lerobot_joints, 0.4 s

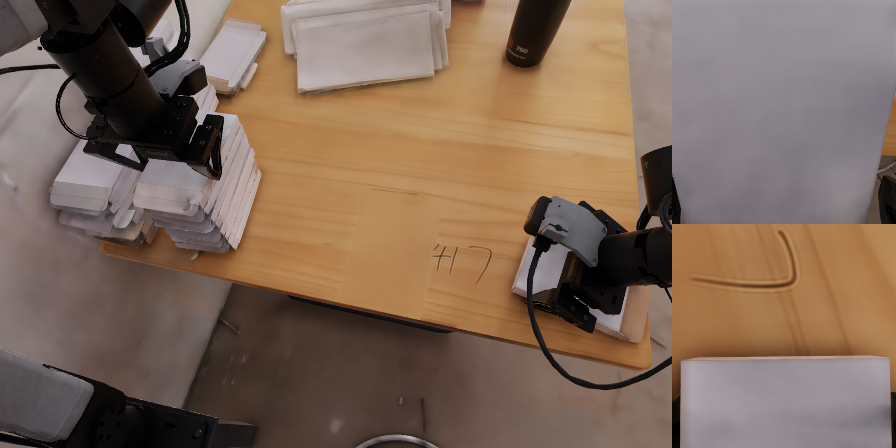R joints 10 96 48 -27 -27 -60, 297 -181 19, 15 48 -86, 96 -28 1, 97. L joints -4 97 88 -81 0 -4, 305 291 155, 0 1 -100, 1 -100 -1, 97. Camera 63 1 546, 43 18 -88, 20 -98 -10
{"right_j1.pos": 9.9, "right_j2.pos": 96.0, "right_j3.pos": 48.3, "right_j4.pos": -27.3, "right_j5.pos": -26.8, "right_j6.pos": -60.3, "right_grip.pos": 99, "left_j1.pos": -3.5, "left_j2.pos": 97.3, "left_j3.pos": 88.0, "left_j4.pos": -80.6, "left_j5.pos": -0.3, "left_j6.pos": -4.1, "left_grip.pos": 99}

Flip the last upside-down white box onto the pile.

{"right_j1.pos": 9.9, "right_j2.pos": 96.5, "right_j3.pos": 48.6, "right_j4.pos": -27.6, "right_j5.pos": -26.8, "right_j6.pos": -60.3, "right_grip.pos": 94, "left_j1.pos": -3.5, "left_j2.pos": 97.3, "left_j3.pos": 88.0, "left_j4.pos": -80.6, "left_j5.pos": -0.3, "left_j6.pos": -4.1, "left_grip.pos": 100}
